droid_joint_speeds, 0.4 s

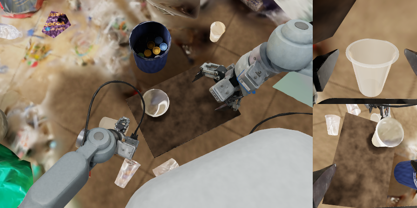R joints -87 10 35 132 7 -11 -58, 274 -183 373, 11 48 -87, 92 29 27, 101. L joints 38 -50 46 -95 48 13 48, 327 70 65, 20 -23 -95, -66 69 -31, 88. Camera 104 38 1207, 23 -10 -97, -41 -91 0

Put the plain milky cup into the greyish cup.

[0.00, 0.00, 0.00, 0.00, 0.00, 0.00, 0.00, 0.00, -0.02, -0.11, 0.00, 0.28, -0.01, -0.12, -0.12, 0.12]
